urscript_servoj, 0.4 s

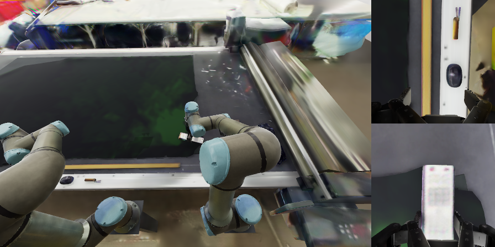R joints 102 -76 115 -129 -90 -62, 468 -67 77, -1 0 -100, -97 26 1, 55. L joints 133 -85 111 -116 -90 314, 267 733 163, 0 0 -100, -100 1 0, 87. Camera -109 -38 974, 62 1 -78, -1 -100 -2
servoj([1.7828, -1.3335, 2.0006, -2.2511, -1.5728, -1.0887]) # right
rq_move(94) # right
servoj([2.3230, -1.4919, 1.9385, -2.0319, -1.5757, 5.4776]) # left
rq_move(2) # left

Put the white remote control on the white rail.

servoj([2.0019, -1.6574, 2.4301, -2.3569, -1.5739, -1.0723]) # right
rq_move(211) # right
rq_move(1) # left
